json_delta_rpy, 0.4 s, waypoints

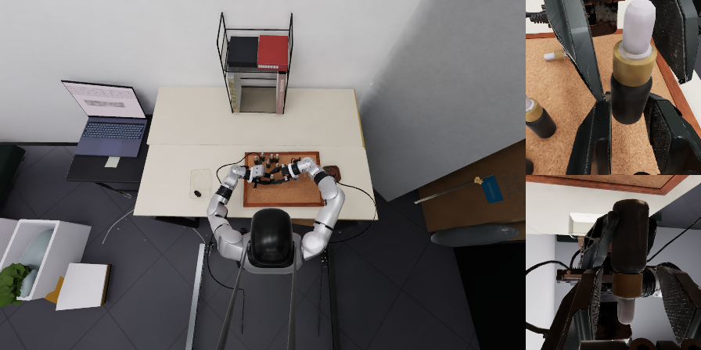R 301 -2 142, -18 86 -48, -98 -21 -1, 40. L 303 -2 108, -8 -92 -37, -100 8 1, 22. Camera -28 23 1045, 36 2 -93, 1 -100 -1

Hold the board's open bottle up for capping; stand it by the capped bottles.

{"right": {"position": {"x": 3.8, "y": -1.6, "z": 10.3}, "rotation": {"roll": -4.6, "pitch": 0.4, "yaw": 9.3}, "grip": 0.40}, "left": {"position": {"x": 0.0, "y": 0.0, "z": 0.1}, "grip": 0.00}}
